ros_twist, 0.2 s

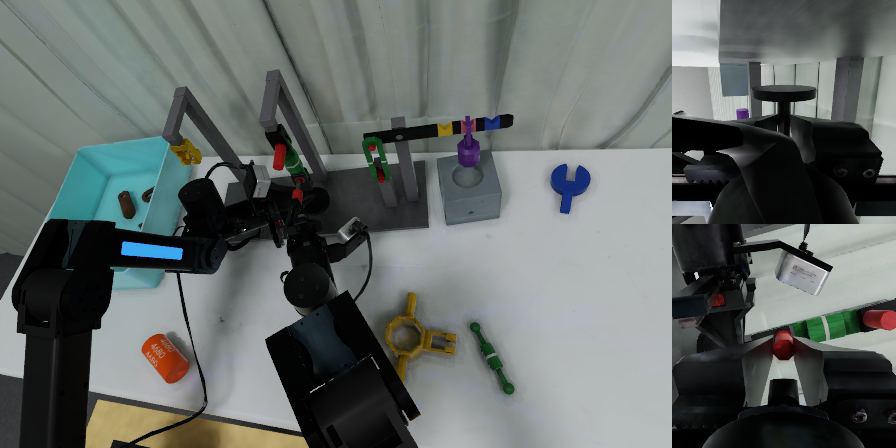R 500 112 126, 90 44 6, 5 -25 97, 16. L 562 123 70, 52 -84 -14, 85 53 -1, 13. Camera 165 -189 705, 45 32 -84, 20 -95 -26

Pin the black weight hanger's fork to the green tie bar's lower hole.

right_twist: {linear: {x: 0.031, y: 0.001, z: -0.002}, angular: {x: 0.00, y: 0.00, z: 0.00}}
right_gripper: {position: 0.000}
left_twist: {linear: {x: 0.003, y: 0.002, z: 0.001}, angular: {x: 0.00, y: 0.01, z: 0.04}}
left_gripper: {position: 0.000}
